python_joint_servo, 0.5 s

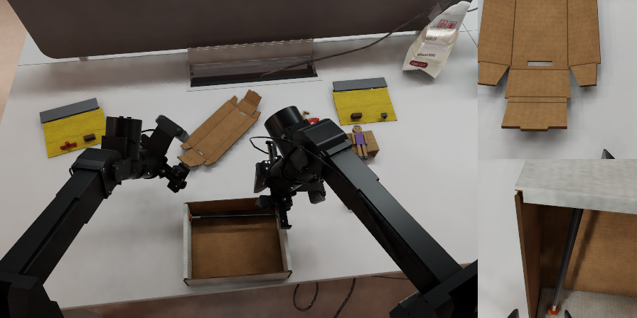R joints 24 130 125 -70 -18 114, 434 -53 109, 6 38 -92, -100 -2 -8, 24. L joints -10 131 109 -31 19 27, 554 127 66, 45 -44 -77, -70 -72 0, 72. Camera 155 7 756, 50 -3 -87, -8 -100 0
right.servo_j([0.412, 2.275, 2.175, -1.215, -0.321, 1.984])
right.gripper.move(0.024)
left.servo_j([-0.181, 2.292, 1.897, -0.541, 0.325, 0.470])
left.gripper.move(0.072)

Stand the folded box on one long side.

right.servo_j([0.395, 2.403, 2.232, -1.134, -0.463, 2.030])
left.servo_j([-0.179, 2.293, 1.897, -0.537, 0.317, 0.470])
